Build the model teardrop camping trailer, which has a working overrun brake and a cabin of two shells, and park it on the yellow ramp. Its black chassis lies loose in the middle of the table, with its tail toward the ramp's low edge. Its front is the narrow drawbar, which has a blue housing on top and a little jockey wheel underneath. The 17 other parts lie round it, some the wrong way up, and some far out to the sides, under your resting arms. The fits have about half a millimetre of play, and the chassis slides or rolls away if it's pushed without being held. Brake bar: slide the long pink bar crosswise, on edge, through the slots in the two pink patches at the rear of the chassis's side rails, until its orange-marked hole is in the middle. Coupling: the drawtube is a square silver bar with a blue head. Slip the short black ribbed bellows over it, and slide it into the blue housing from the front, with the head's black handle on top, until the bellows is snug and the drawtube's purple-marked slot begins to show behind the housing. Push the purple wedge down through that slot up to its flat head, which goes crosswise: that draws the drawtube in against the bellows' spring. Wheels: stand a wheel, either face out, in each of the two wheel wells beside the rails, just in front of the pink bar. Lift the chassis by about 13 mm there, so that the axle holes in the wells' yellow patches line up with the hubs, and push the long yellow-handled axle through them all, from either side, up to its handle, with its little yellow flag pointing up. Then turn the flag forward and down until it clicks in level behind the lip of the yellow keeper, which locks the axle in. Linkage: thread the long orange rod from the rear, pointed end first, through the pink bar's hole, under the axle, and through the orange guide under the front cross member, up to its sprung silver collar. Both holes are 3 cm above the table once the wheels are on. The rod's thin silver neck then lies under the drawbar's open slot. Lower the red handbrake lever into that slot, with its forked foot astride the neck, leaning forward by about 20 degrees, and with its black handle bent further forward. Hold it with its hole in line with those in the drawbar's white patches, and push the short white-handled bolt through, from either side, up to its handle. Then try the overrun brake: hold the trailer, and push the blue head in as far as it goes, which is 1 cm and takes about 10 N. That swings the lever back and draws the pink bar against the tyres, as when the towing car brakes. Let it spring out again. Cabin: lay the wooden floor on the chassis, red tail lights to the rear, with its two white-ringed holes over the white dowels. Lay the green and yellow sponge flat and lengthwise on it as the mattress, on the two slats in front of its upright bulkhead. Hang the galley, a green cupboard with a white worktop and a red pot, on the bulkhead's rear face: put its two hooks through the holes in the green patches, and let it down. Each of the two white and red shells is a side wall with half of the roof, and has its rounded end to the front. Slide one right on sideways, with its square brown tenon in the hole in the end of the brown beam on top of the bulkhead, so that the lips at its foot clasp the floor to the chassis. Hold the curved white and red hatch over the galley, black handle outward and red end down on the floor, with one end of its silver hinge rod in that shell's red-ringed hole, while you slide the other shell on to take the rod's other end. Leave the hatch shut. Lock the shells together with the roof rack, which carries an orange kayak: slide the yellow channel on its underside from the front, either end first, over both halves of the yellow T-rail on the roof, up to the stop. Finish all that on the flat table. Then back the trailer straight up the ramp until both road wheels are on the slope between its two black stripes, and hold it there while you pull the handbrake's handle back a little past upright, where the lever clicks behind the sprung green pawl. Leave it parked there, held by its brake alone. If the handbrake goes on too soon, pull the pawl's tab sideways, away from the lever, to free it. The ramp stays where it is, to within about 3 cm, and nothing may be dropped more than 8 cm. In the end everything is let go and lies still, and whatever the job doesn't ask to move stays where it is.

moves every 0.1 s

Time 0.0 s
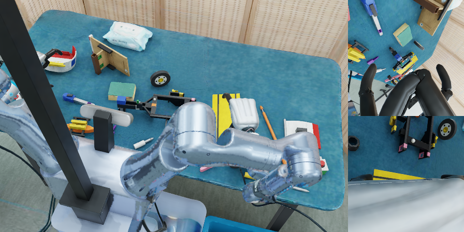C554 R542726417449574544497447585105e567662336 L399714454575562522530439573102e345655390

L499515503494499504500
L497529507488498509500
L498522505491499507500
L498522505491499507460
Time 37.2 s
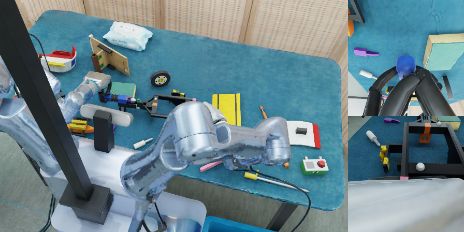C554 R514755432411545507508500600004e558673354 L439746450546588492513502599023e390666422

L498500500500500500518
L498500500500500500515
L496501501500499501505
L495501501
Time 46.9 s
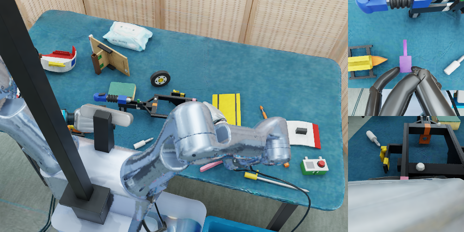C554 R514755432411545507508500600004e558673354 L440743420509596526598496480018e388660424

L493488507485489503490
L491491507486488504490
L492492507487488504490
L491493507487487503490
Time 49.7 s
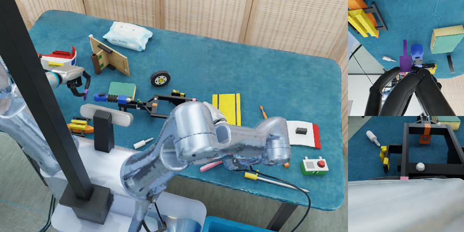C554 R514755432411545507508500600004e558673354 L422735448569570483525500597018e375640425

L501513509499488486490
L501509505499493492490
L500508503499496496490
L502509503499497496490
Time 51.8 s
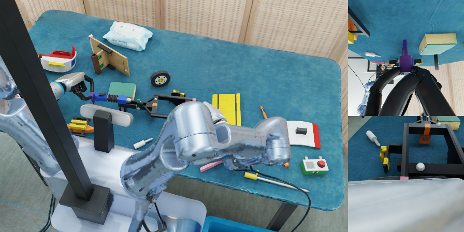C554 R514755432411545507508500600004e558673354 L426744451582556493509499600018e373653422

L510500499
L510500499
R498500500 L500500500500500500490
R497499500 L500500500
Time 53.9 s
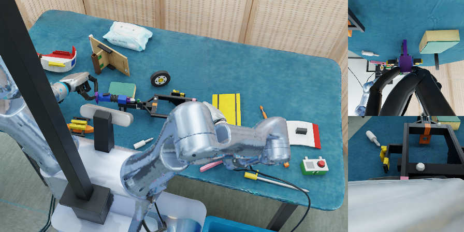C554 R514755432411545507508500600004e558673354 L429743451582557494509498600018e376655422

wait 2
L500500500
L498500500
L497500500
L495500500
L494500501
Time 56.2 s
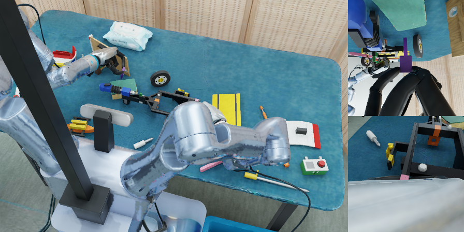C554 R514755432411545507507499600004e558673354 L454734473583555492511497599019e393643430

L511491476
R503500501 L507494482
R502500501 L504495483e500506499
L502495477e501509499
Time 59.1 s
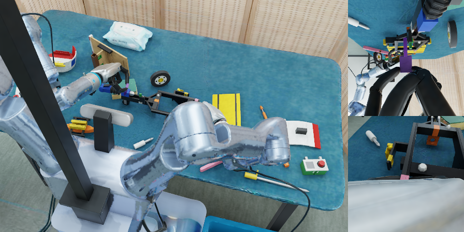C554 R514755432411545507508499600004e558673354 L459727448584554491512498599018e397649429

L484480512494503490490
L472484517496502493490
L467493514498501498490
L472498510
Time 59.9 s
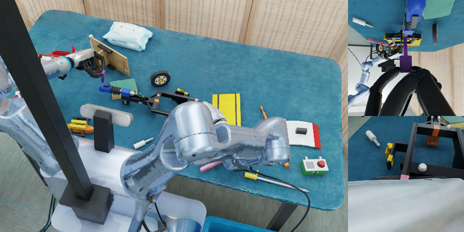C554 R514755432411545507508499600004e558673354 L437722459588546487513502599018e374632424

L470508512
L476508509
L481515507
L482523507
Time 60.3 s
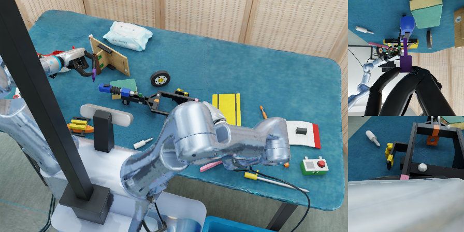C554 R514755432411545507508499600004e558673354 L428726463588546488513501599018e369633422

L486519504
L495520500
L500523500
L499523498
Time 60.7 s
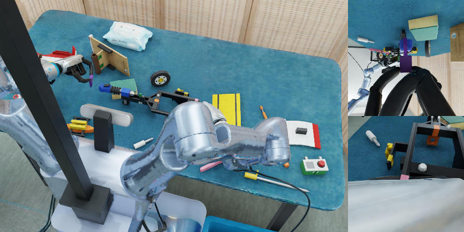C554 R514755432411545507508499600004e558673354 L424735464587547487513502599018e368641421

L502518499
L504515499
L504513498
L503509499e498511497
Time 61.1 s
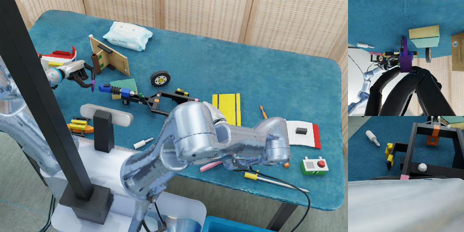C554 R514755432411545507508499600004e558673354 L425741463587547487514502599018e369646421

L503507499
L504507499
L505507499
L504507499
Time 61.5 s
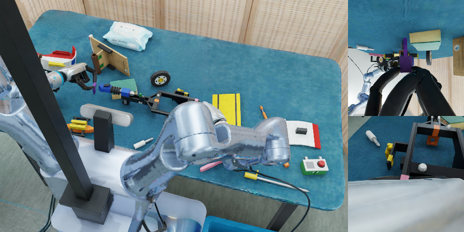C554 R514755432411545507508499600004e558673354 L426744463587547487514502599018e369649420

L504506500
L503504500
L502501500
hold
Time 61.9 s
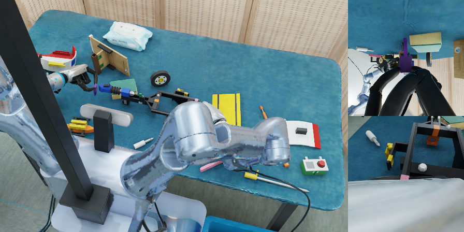C554 R514755432411545507508499600004e558673354 L427745463587547487514502599018e370651420

hold
L504501501
L506502501
L506502501
L505500500
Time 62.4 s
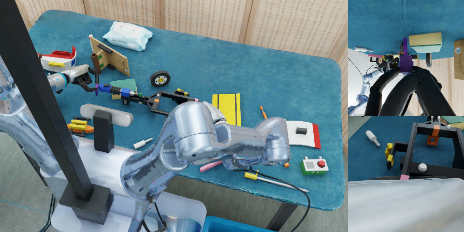C554 R514755432411545507508499600004e558673354 L428746463587547487513502599018e370651421

L505498500
L506498499
L507499499
L507499498
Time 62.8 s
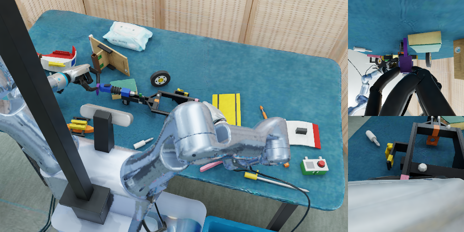C554 R514755432411545507508499600004e558673354 L429745463587547488513502599018e371651421

L508499497
L507500497
L506500498
L505500498
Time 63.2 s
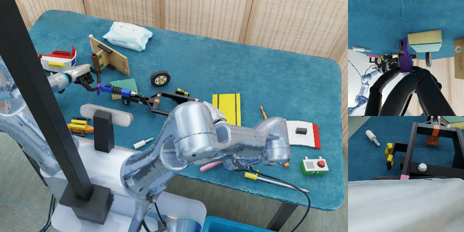C554 R514755432411546507508499600004e558673354 L430745463587547488513501599018e372652421

L505500498
L504500497
L504500498
L504500498
L503500498
L500500500
hold
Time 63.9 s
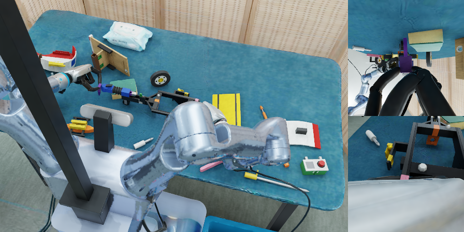C554 R514755432411546507508499600004e558673354 L431745463587547488513502599018e372652421

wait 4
L501499500
hold
L501498500
L501498500
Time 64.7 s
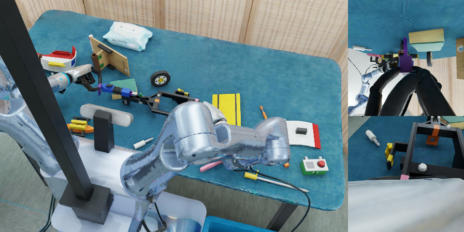C554 R514755432411546507508499600004e558673354 L431745463587547487514502599018e372651421

hold
L498499501
L497499502
L496499502
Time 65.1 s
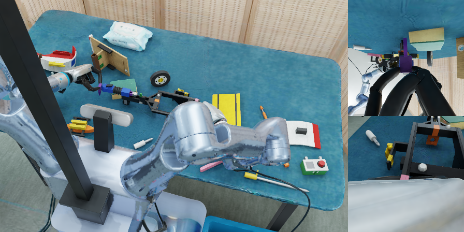C554 R514755432411546507508499600004e558673354 L431744463588547487514502599018e372651421

L495500502
L494500502
L493500502
L490496503
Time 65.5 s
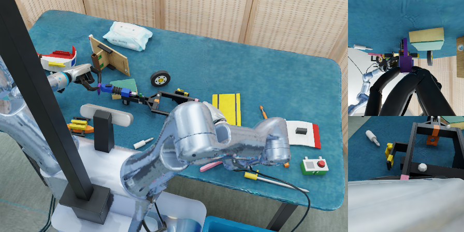C554 R514755432411545507508499600004e558673354 L430744463588546486514502599018e371650421

L486493505502500500490
L485482505503501500490
L485474504503501500490
L493465504
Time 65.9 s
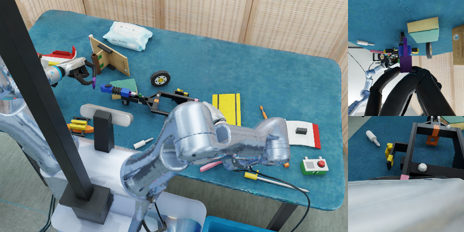C554 R514755432411545507508499600004e558673354 L426736464588546486516499599018e368644421

L499462501
L516466498500500498490
L529472496500499497490
L535484493499499496490
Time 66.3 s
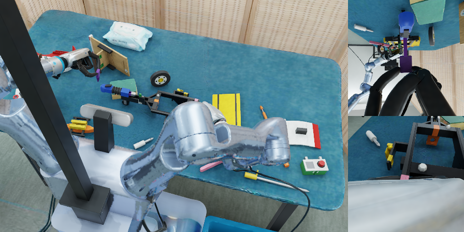C554 R514755432411545507508499600004e558673354 L435724462589543486516499599018e369635422

L534491494499499496490
L524498495
L526500495500499497490
L527503495500499496490
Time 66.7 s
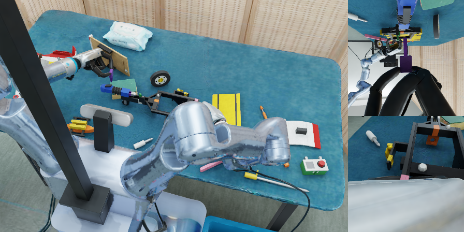C554 R514755432411545507508499600004e558673354 L447723459591539485516499599018e375638425

L523503494499500497490
L517504498500499499490
L516505499500498499490
L516505497
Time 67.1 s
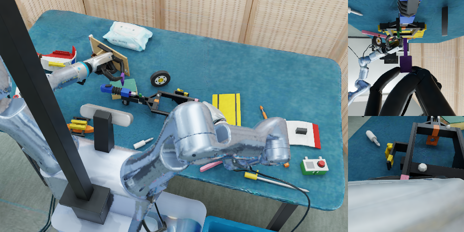C554 R514755432411545507508499600004e558673354 L455724457592536485516500599018e380644427

L511504499500499499490
L506503501e501507499
L503504501
L502505501
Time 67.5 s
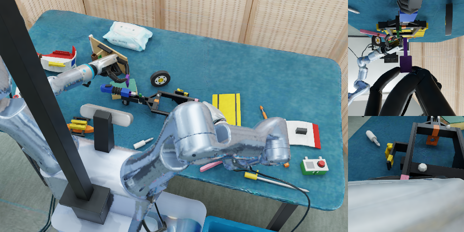C554 R514755432411545507508499600004e558673354 L459725456592535485517500599018e382647427

L503506501
L503505502
L503505501
L503505501
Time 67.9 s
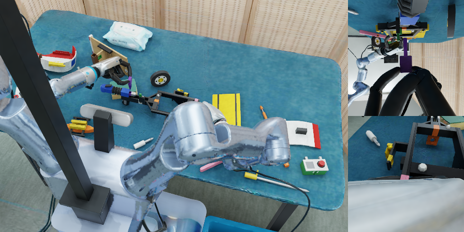C554 R514755432411545507508499600004e558673354 L461727455592535485516500599018e384649427

L501504502
L499502503
L497501503
L498501502
L498501502
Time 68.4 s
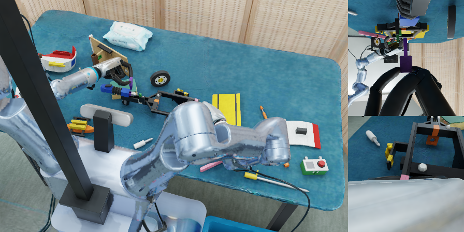C554 R514755432411545507508499600004e558673354 L462728455592535485516500599018e385650427

L498501502
hold
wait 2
L499503500
L498506499
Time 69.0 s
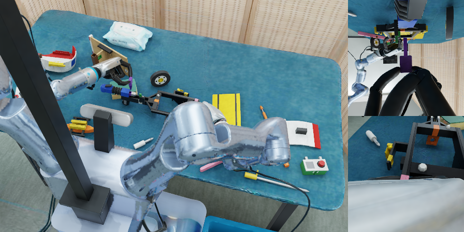C554 R514755432411545507508499600004e558673354 L461729456592536486516500599018e385651427

L498508498500501500490
L498508499
L499505499
L499505499
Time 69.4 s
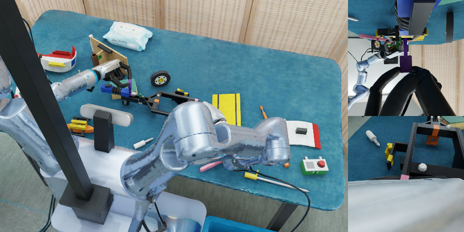C554 R514755432411545507508499600004e558673354 L461731456592536485516499599018e385652426

L499506499
L499508499
L499508499
L499505499
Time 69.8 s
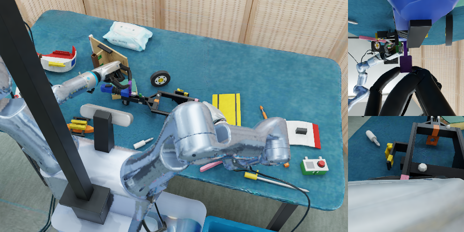C554 R514755432411545507508499600004e558673354 L460733456592535485516499599018e385654426

L499503499
L500502498
L499502498
L499502498
L500502498
L500502498
L500502498
L500502499
L500501499
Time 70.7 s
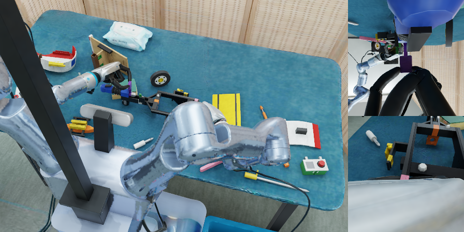C554 R514755432411546507508499600004e558673354 L460734456592535485516499599018e385655426

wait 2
L500503499501500501490
L501506500501500502490
L501506500
L501506501500500503490
